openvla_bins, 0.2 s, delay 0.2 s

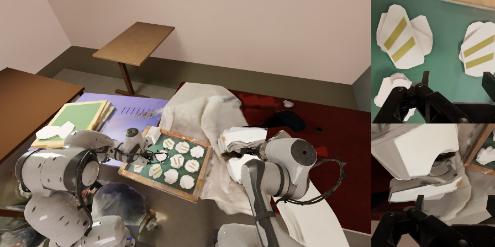R 317 132 780, 0 16 99, -100 -6 1, 89. L -276 251 1130, 1 60 80, -99 -13 11, 77. Camera 1094, -1 -63 -78

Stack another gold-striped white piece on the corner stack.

128 128 128 128 128 128 255 143 123 131 128 132 134 221
